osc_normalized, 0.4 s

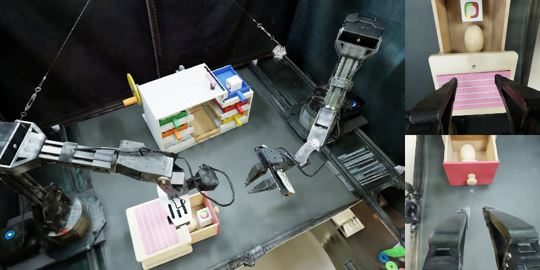R -172 -49 138, 8 80 -59, 100 -10 1, 16. L -155 172 159, -1 -3 -100, -100 6 1, 51. Camera -447 227 889, 54 -25 -80, -43 -90 0

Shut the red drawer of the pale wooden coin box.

[0.006, 0.197, -0.236, 0.072, 0.008, 0.002, 0.70, 0.019, 0.346, 0.027, 0.156, -0.017, 0.010, -0.75]
